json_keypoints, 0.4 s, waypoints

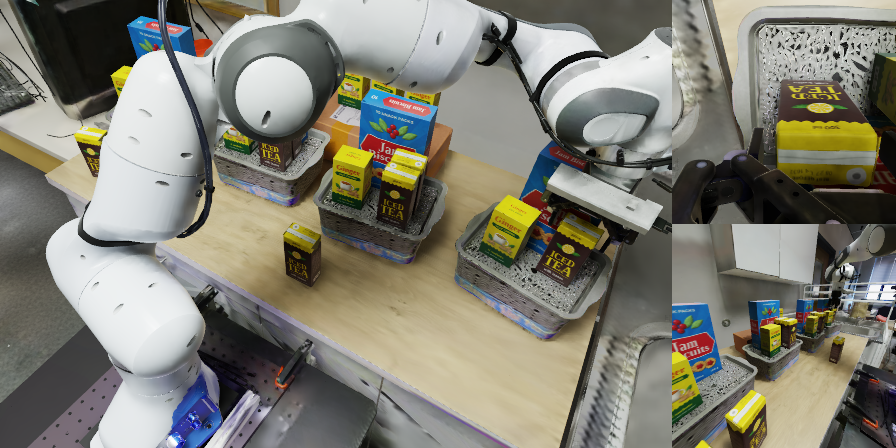R 508 -480 200, 5 -2 -100, 19 98 -1, 85. Camera -161 -398 790, 59 34 -73, 52 -85 2
{"arm": {"points": [502.1, -477.5, 319.6, 498.1, -531.6, 200.4, 517.6, -428.5, 199.1]}}

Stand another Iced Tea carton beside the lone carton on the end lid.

{"arm": {"points": [488.4, -448.4, 368.1, 483.9, -503.6, 249.3, 501.8, -399.5, 247.1]}}
